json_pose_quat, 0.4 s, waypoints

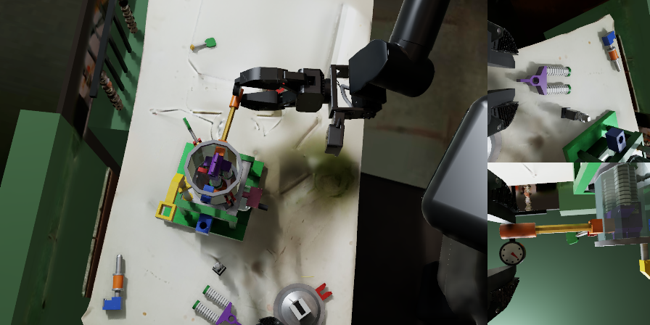R 423 -216 188, 97 24 -2, 4 -5 100, 52. L 275 221 59, 67 -23 -71, -33 -94 0, 26. Camera 304 198 1105, 8 -29 -96, -97 -26 0
{"right": {"position": [0.423, -0.216, 0.188], "rotation": [0.414, 0.459, 0.549, 0.563], "gripper": 0.052}, "left": {"position": [0.275, 0.221, 0.059], "rotation": [0.062, 0.911, -0.156, 0.377], "gripper": 0.026}}

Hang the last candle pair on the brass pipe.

{"right": {"gripper": 0.038}, "left": {"position": [0.287, 0.214, 0.038], "rotation": [0.063, 0.911, -0.155, 0.376], "gripper": 0.027}}
